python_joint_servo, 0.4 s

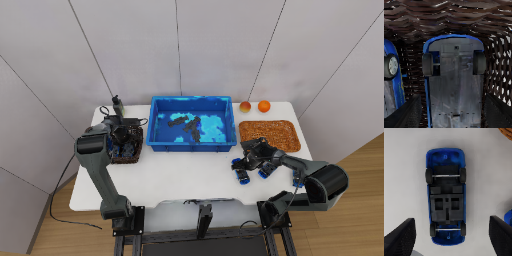R joints 25 76 -29 -7 39 20, 185 -229 93, 12 3 -99, 21 -98 0, 70. L joints 6 111 -63 -2 44 8, 345 338 64, 5 -2 -100, -2 -100 2, 59. Camera -192 35 1018, 55 -2 -84, -4 -100 0
right.servo_j([0.436, 1.325, -0.499, -0.128, 0.685, 0.355])
right.gripper.move(0.070)
left.servo_j([0.108, 1.935, -1.095, -0.028, 0.773, 0.142])
left.gripper.move(0.059)

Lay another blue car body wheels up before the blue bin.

right.gripper.move(0.071)
left.servo_j([0.096, 1.880, -1.185, -0.027, 0.916, 0.157])
left.gripper.move(0.060)
